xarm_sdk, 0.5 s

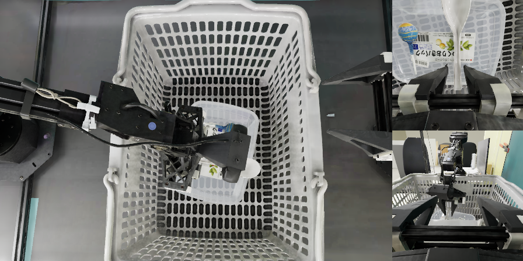R -4 -187 312, -1 100 9, 100 1 2, 66. L -50 29 103, -2 -17 -99, -99 16 -1, 28. Camera -163 -14 793, 24 6 -97, 3 -100 -5
right.set_servo_cartesian([-3.8, -187.3, 311.8, 12.1, -84.6, -101.6])
right.set_gripper_position(845)
left.set_servo_cartesian([-50.2, 29.3, 102.8, -179.6, -9.8, -99.5])
left.set_gripper_position(356)

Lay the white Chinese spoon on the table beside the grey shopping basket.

right.set_servo_cartesian([-3.8, -187.2, 311.7, 12.4, -84.6, -101.9])
left.set_servo_cartesian([-52.8, 29.8, 108.9, -179.7, -10.3, -99.9])
left.set_gripper_position(0)
